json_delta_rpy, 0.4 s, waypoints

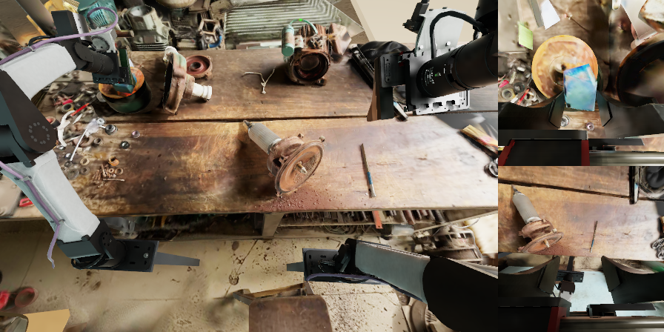R 273 -335 295, 55 4 -84, 15 -99 5, 87. L 545 407 112, 69 7 -72, 4 -100 -6, 64. Camera -18 -68 613, 44 4 -89, 5 -100 -2

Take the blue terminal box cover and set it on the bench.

{"right": {"position": {"x": 17.3, "y": 75.7, "z": 28.0}, "rotation": {"roll": -18.7, "pitch": -26.1, "yaw": 41.6}}, "left": {"position": {"x": -62.9, "y": -51.2, "z": 93.7}, "rotation": {"roll": -1.5, "pitch": -0.3, "yaw": -12.5}, "grip": 0.27}}
